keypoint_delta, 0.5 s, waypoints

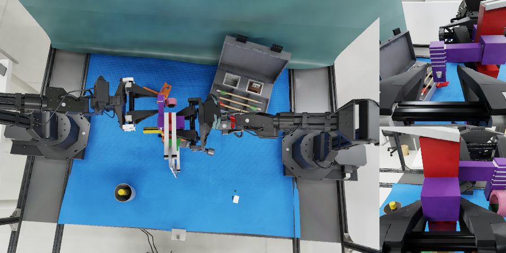R -49 755 197, -99 13 -4, -4 1 100, 30. L -91 740 261, 100 2 5, 5 2 -100, 39. Camera 1047, 1 97 25, 100 -1 0

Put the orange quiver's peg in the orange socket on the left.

R500500501499500529501500469 L471512532504513526486531532
